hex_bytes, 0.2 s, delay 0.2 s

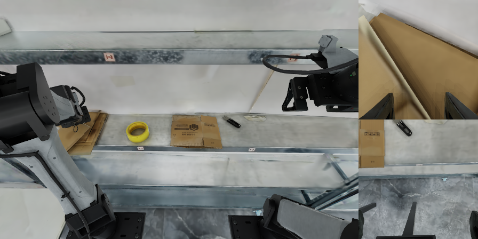R 294 233 274, 2 88 47, 100 0 -5, 98. L -465 478 500, -48 65 59, 83 13 54, 47. Camera 547, -1 70 71, 100 1 0

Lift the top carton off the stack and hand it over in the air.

8008008008008008000007C480C82E7F37F4806873
